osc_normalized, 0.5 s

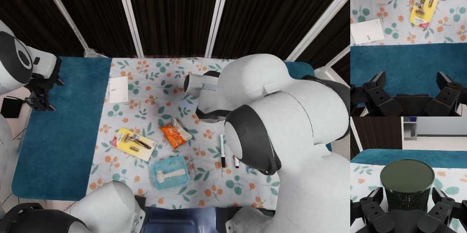R 520 -250 70, 9 -90 -42, -99 -10 0, 81. L 348 464 300, -4 0 -100, -100 -2 4, 85. Camera 98 36 890, 35 5 -94, 11 -99 -2

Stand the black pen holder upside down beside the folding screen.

[0.000, -0.003, -0.001, 0.000, 0.000, 0.000, -1.00, 0.004, 0.004, 0.000, 0.000, 0.000, 0.000, -1.00]
